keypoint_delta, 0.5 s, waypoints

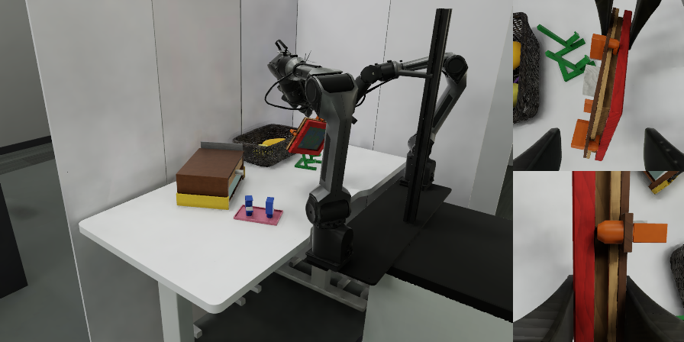R 243 415 1397, -61 79 -6, -53 -35 77, 26. L 145 328 1292, 35 70 62, 67 27 -69, 49. Camera 636, 0 38 92, 100 -1 0

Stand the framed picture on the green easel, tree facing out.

R505496500474480507506503471 L496500489527458529491498503
